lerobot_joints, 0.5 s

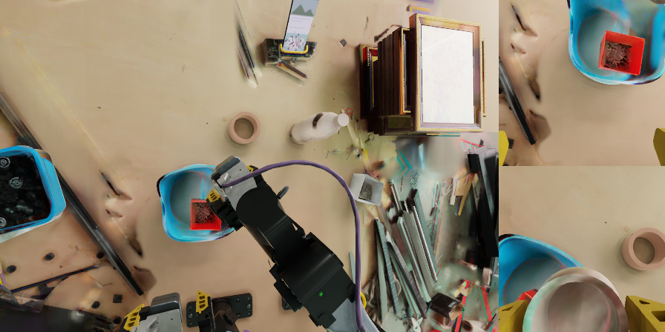R joints 37 113 118 -59 1 2, 404 148 246, 48 33 -81, 57 -82 0, 60. L joints 45 65 81 -85 18 35, 185 265 269, 46 3 -89, 11 -99 2, 93. Camera 442 216 723, -1 -23 -97, -2 -97 23
{"right_j1.pos": 37.1, "right_j2.pos": 113.4, "right_j3.pos": 118.2, "right_j4.pos": -59.2, "right_j5.pos": 0.9, "right_j6.pos": 1.6, "right_grip.pos": 64, "left_j1.pos": 45.0, "left_j2.pos": 65.3, "left_j3.pos": 81.4, "left_j4.pos": -84.7, "left_j5.pos": 17.7, "left_j6.pos": 35.1, "left_grip.pos": 100}

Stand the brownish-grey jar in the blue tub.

{"right_j1.pos": 43.7, "right_j2.pos": 124.1, "right_j3.pos": 134.0, "right_j4.pos": -63.5, "right_j5.pos": 0.8, "right_j6.pos": 1.0, "right_grip.pos": 20, "left_j1.pos": 45.0, "left_j2.pos": 65.3, "left_j3.pos": 81.4, "left_j4.pos": -84.7, "left_j5.pos": 17.7, "left_j6.pos": 35.1, "left_grip.pos": 100}
